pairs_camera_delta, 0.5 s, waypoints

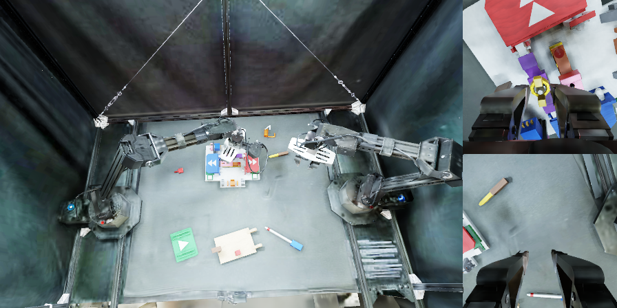R 261 41 957, 2 44 90, 90 38 -21, 28. L 3 3 1099, 2 44 90, -40 83 -40, 23. Camera 1036, -2 -43 -90

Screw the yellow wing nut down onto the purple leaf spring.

R: position x=+0 y=+0 z=+0 rotation rx=-0.1 ry=-0.1 rz=+0.0 grip=-1 | L: position x=+0 y=+0 z=+0 rotation rx=-0.1 ry=+1.3 rz=+2.5 grip=+13
